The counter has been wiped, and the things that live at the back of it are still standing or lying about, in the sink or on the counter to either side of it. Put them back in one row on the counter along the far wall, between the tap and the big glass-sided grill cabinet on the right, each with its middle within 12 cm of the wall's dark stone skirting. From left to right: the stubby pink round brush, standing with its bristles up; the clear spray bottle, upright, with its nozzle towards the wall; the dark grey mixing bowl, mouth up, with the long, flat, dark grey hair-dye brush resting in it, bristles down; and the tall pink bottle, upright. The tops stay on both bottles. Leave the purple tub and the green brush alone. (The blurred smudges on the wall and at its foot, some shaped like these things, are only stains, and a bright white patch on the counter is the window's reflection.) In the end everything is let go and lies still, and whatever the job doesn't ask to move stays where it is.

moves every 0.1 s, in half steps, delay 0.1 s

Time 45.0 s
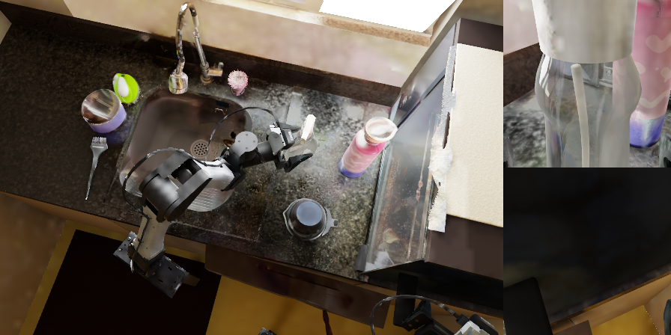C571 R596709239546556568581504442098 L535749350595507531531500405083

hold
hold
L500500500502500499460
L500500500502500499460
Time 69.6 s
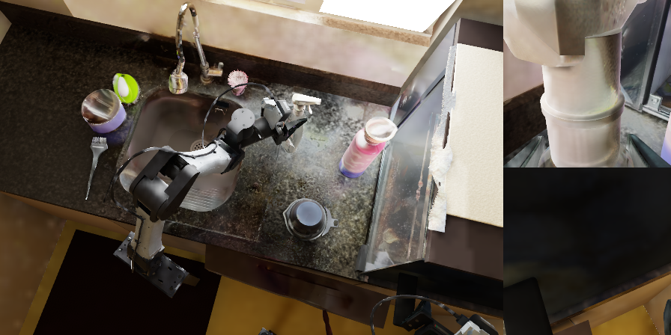C571 R596709239546556568581504442098 L531737367588506547547497412046

L471442542512438489490
L468440541510436490490
L465442540510436490490
L464442546510436490490
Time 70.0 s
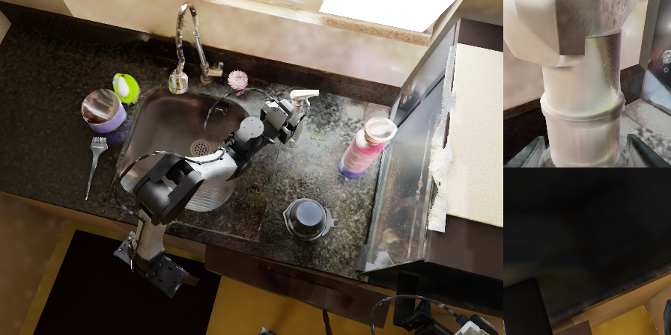C571 R596709239546556568581504442098 L530738372572506569569499428046

L462442551510436490490
L462444558510436490490
L463456562509436491490
L462474563505438493490
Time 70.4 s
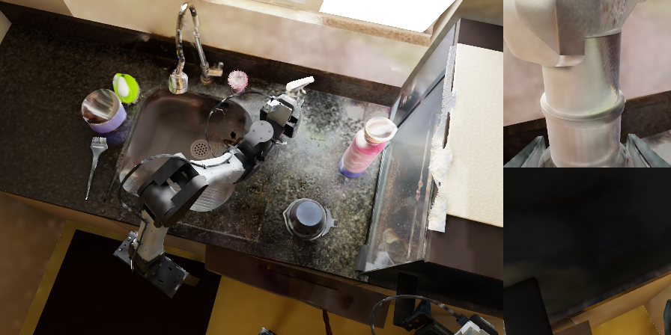C571 R596709239546556568581504442098 L526733378550501587587499450046

L461482561503438496490
L457482563503438496490
L456478564503438496490
L455478567502440495490
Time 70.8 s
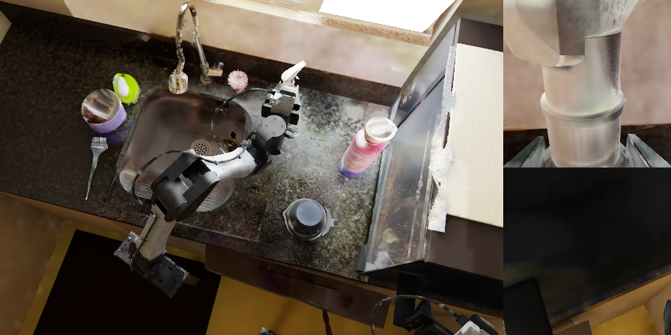C571 R596709239546556568581504442098 L522733387523500597597499477046

L453482568501440497490
L450486570501440497490
L450492570499440498490
L443500571497438499490
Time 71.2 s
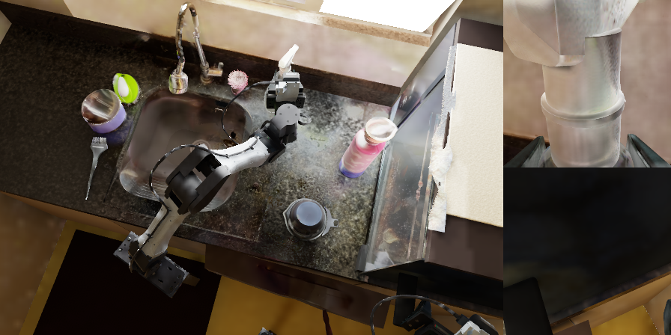C571 R596709239546556568581504442098 L519731397497498600600496503046

L441504567496440500490
L450504546495454503490
L458514531494466506490
L468520520492474507490
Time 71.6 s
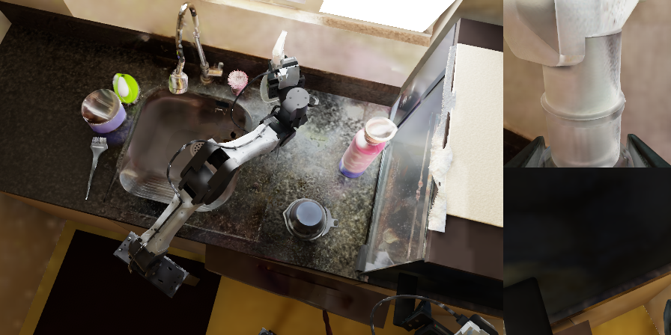C571 R596709239546556568581504442098 L514733407472498596596495528046

L477520520494478506490
L479518519494482506490
L479510516496484505490
L480506513497488504490
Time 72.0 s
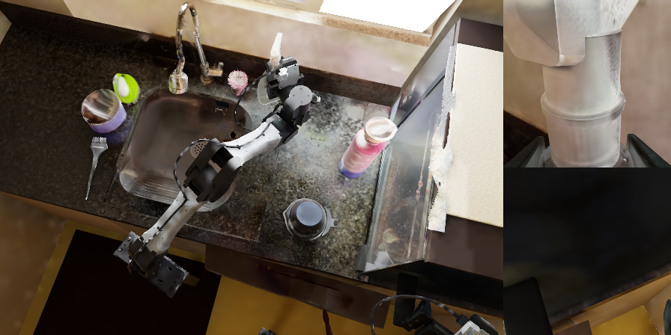C571 R596709239546556568581504442098 L512738409464499593593497536046

L484502512499492503490
L486504508497494504490
L488506507497494504490
L488510507497496504490
